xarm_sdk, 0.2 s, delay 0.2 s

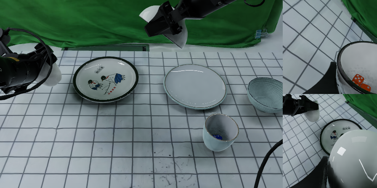R 453 -33 249, 33 65 -68, 83 -55 -13, 96. L 472 271 97, 78 -2 -63, 41 -74 53, 75. Camera 20 13 505, 67 0 -74, 1 -100 1
right.set_servo_cartesian([452.7, -32.5, 249.2, -169.5, -46.2, 48.8])
right.set_gripper_position(824)
left.set_servo_cartesian([471.9, 270.7, 96.7, 139.8, -34.6, 54.9])
left.set_gripper_position(649)

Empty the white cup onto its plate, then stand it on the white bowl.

right.set_servo_cartesian([452.6, -32.4, 249.2, -169.4, -46.3, 48.7])
right.set_gripper_position(474)
left.set_servo_cartesian([499.0, 218.8, 106.4, 140.7, -15.5, 57.8])
left.set_gripper_position(303)
